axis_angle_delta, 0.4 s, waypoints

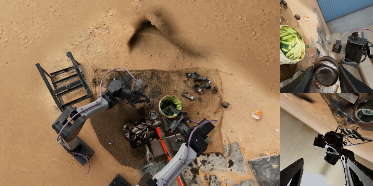R 471 -98 306, 20 88 -42, -85 -5 -52, 65. L 470 31 257, 43 -90 -4, -28 -18 94, 40. Camera 301 -58 1100, 20 16 -97, 63 -77 0

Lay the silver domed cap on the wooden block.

right position: -0.3 2.2 -0.4; rotation: 0.63 0.77 0.07 10.4; gripper: 6.4
left position: 0.0 -2.0 2.5; rotation: -0.71 -0.65 -0.26 6.1; gripper: 3.5
